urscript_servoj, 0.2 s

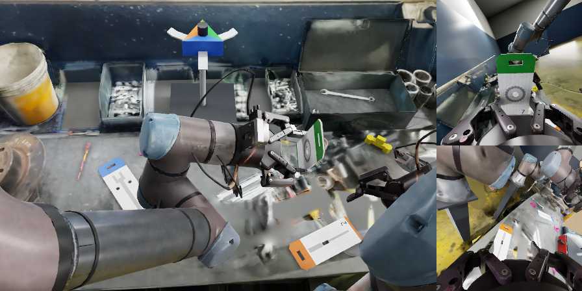R joints 42 -93 125 -85 -67 -13, 338 -334 130, -8 67 -74, 69 57 44, 87. L joints 39 -69 120 -206 -118 -146, 417 -199 256, 14 -92 -37, -94 0 -34, 70. Camera 5 3 847, 59 -4 -81, -3 -100 3
servoj([0.7307, -1.6298, 2.1806, -1.4776, -1.1749, -0.2339]) # right
rq_move(1) # right
servoj([0.6752, -1.2107, 2.0858, -3.5889, -2.0572, -2.5461]) # left
rq_move(51) # left

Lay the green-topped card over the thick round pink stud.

servoj([0.7128, -1.6737, 2.3127, -1.8786, -1.3722, -0.2667]) # right
rq_move(0) # right
rq_move(167) # left
